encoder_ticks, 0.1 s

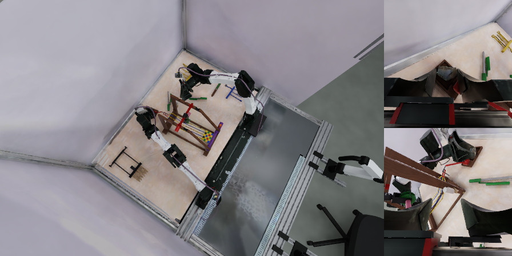R joints 4 116 88 -12 -56 11, 473 -123 173, 36 87 -34, 53 -49 -69, 79. L joints -16 162 135 8 28 -7, 672 45 37, 69 -66 -30, -61 -75 26, 57. Camera 128 300 1298, 15 -24 -96, -84 -54 1
2097,3364,3050,1916,1408,2178,79,1871,3890,3582,2137,2370,1969,57

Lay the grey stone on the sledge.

2075,3353,3049,1861,1454,2130,39,1877,3854,3560,2114,2374,1975,56
